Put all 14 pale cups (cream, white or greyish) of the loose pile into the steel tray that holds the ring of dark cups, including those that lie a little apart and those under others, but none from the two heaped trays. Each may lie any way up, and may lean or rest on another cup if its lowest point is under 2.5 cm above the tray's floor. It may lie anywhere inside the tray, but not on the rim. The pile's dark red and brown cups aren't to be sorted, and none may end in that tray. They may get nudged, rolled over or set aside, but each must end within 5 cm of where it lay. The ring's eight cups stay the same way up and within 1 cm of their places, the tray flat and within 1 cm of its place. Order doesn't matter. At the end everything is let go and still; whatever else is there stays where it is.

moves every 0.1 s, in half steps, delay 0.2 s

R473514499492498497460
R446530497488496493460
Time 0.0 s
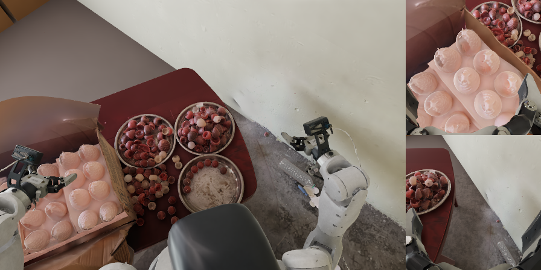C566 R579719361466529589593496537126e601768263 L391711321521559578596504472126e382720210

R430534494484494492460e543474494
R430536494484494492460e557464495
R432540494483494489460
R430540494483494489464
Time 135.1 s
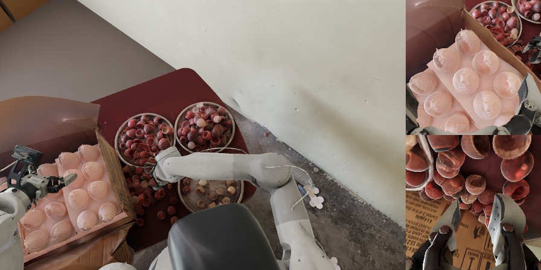C566 R450780329462592505554527420036e552713314 L391711321521559578596504472126e382720210

hold
hold
hold
hold
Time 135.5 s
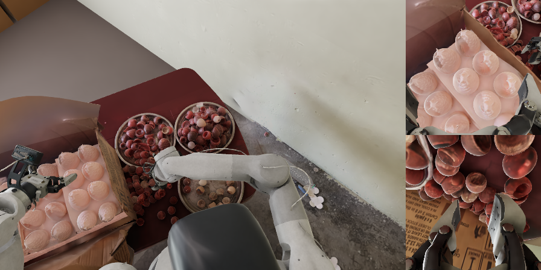C566 R449780329462592505554526420036e551714314 L391711321521559578596504472126e382720210

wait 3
R496516501
R491530501
R488534498
R490530498
R494524500
R497514497
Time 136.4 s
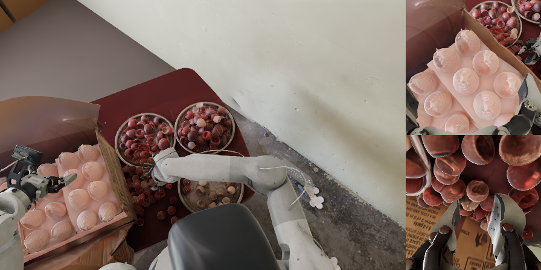C566 R448785330461592505553527420036e549717313 L391711321521559578596504472126e382720210

R497510497
R494512498
R494514498
R494514498
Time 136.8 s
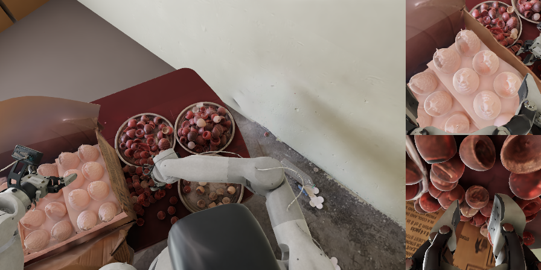C566 R447788330461592505553527420036e548718313 L391711321521559578596504472126e382720210

R494514498
R496514499
R498510499
R500504500
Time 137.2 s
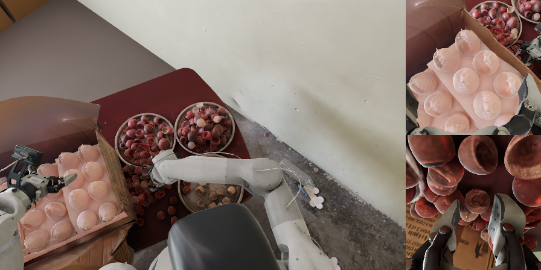C566 R446790330461592505553527420036e547719312 L391711321521559578596504472126e382720210

hold
hold
hold
R500502500502500501464
R500502500502500501464
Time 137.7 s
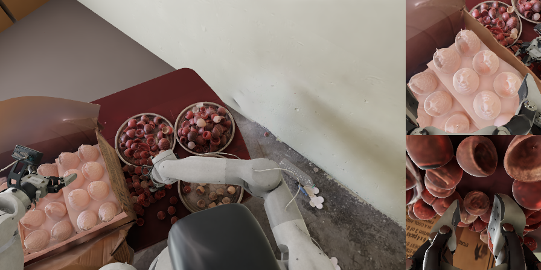C566 R446790330462592505554526420036e546719312 L391711321521559578596504472126e382720210

R499500496500498500474
R499500496500498500474
R501500498500500500474
R505488498
R510478497
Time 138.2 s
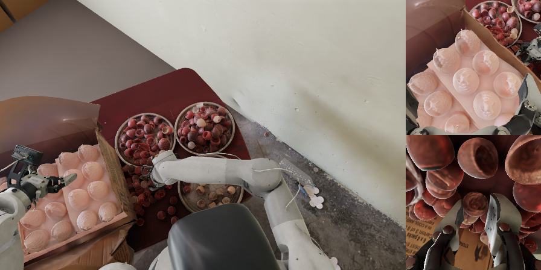C566 R446791330461592506554527420027e547719312 L391711321521559578596504472126e382720210

R506480502
R499488504
R499494504
R499496504
